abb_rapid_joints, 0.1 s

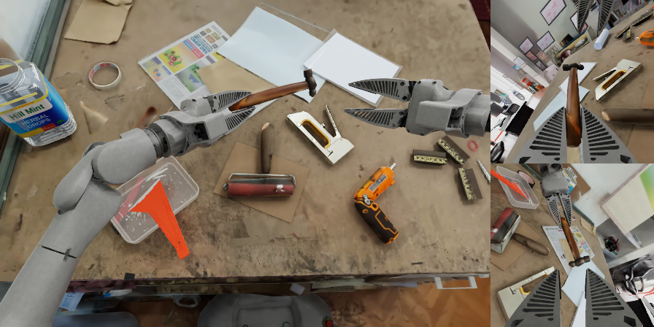R joints -39 -48 -5 -102 -2 7 58, 606 -145 194, 52 70 -49, 73 -7 68, 46. L joints 32 48 27 -94 -3 -7 -36, 640 80 139, 58 -72 -37, -72 -25 -64, 26. Camera 218 128 762, 40 -5 -92, -6 -100 3
T_ROB_R: MoveAbsJ [-39.3,-48.3,-4.8,-102.0,-2.3,7.0,58.5], vmax, fine, tool0;
T_ROB_R: g_MoveTo 46.1;
T_ROB_L: MoveAbsJ [32.1,48.1,27.4,-94.3,-2.8,-7.3,-36.0], vmax, fine, tool0;
T_ROB_L: g_MoveTo 25.9;

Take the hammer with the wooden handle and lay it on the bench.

T_ROB_R: MoveAbsJ [-36.6,-48.1,-7.2,-101.8,-3.9,8.3,59.0], vmax, fine, tool0;
T_ROB_R: g_MoveTo 47.0;
T_ROB_L: MoveAbsJ [21.8,44.4,32.6,-85.4,0.0,-17.1,-43.9], vmax, fine, tool0;
T_ROB_L: g_MoveTo 0.0;
